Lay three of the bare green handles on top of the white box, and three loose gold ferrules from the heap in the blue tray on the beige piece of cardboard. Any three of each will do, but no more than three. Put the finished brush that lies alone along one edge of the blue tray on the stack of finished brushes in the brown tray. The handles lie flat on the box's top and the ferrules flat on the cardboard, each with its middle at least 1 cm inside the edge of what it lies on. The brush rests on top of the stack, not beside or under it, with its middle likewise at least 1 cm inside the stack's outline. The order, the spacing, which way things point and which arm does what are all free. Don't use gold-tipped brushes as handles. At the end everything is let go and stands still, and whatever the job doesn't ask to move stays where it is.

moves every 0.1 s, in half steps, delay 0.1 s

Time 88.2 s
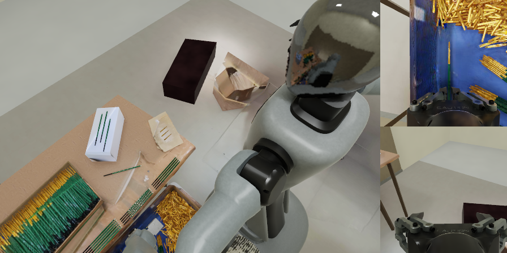C558 R613691492421558519524500597102e692660391 L443791286477595519573530438010e477637238

L500502500500500500490
hold
hold
L504492501
L506486500
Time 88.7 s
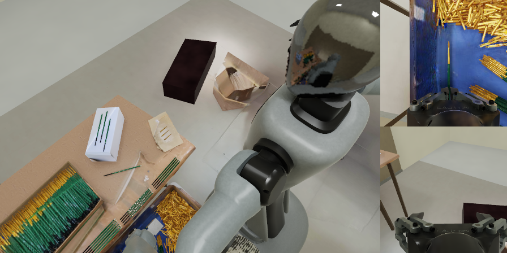C558 R613691492421558519524500597102e692660391 L443791286477595519573530439004e477637238

L509472497
L515464493
L513476496
L510494499
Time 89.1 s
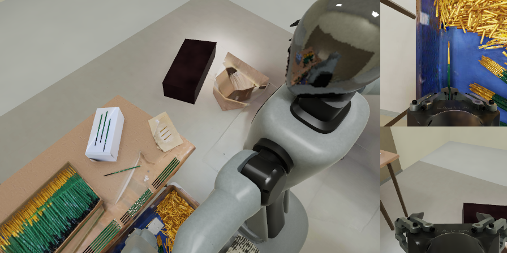C558 R613691492421558519524500597102e692660391 L444785285476595519573531439004e476631240

L508502497
L505500496
L505500496
L503500497
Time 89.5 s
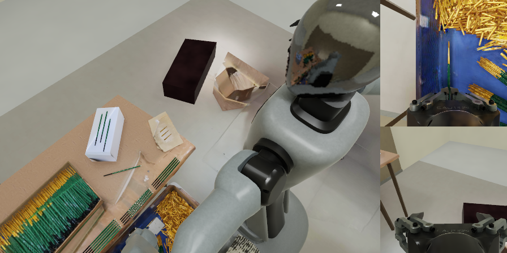C558 R613691492421558519524500597102e692660391 L444785286477595520573531439004e476629240

hold
hold
L517466488
L533434479
L534410476
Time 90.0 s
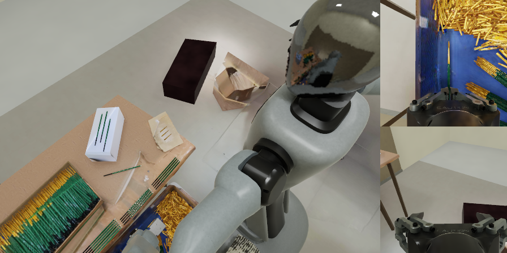C558 R613691492421558519524500597102e692660391 L446780283476595519573531439004e475623243

L530404477
L510398478
L497398478
L482398478e526396565
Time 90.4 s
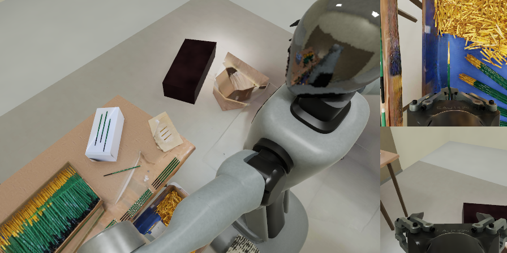C558 R613691492421558519524500597102e692660391 L450761278477595519573530439004e476600254

L476400478e533404563
L470400480
L465402482
L446412495497500499497
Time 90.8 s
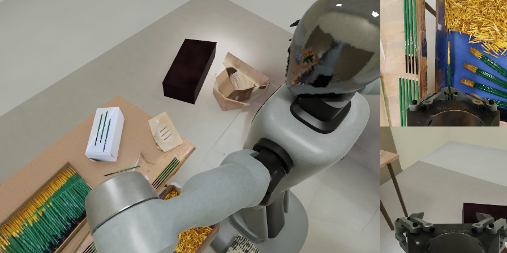C558 R613691492421558519524500597102e692660391 L445740274477595519573530439004e482582265

L427420503495500497497
L418442521495500497497
L422464526494500496497
L433478526494500494497
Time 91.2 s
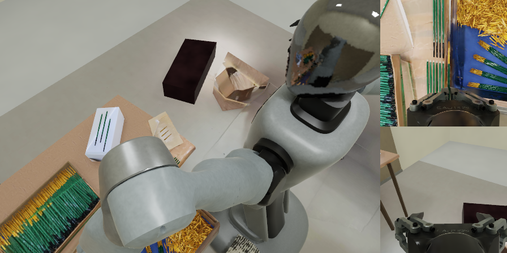C558 R613691492421558519524500597102e692660391 L433727275480597516575525439004e487574273

L429480528494500494497
L427486533494500494497
L427488533494500494497
L429492534496500493497
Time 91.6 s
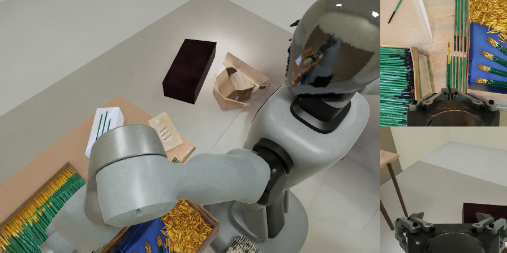C558 R613691492421558519524500597102e692660391 L420724281486598510577517439004e482576278

L427492533496500495497e466532507
L427492533494500496497e466534505
L427492533494500494497
L425494533494500494497
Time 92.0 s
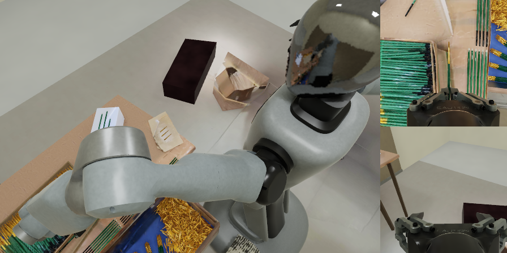C558 R613691492421558519524500597102e692660391 L407723287492600506578510438004e474583281

L425494533494498496497
L425496533496498495497
L427496533496500495497e460556518
L433496526494500496497e465554514
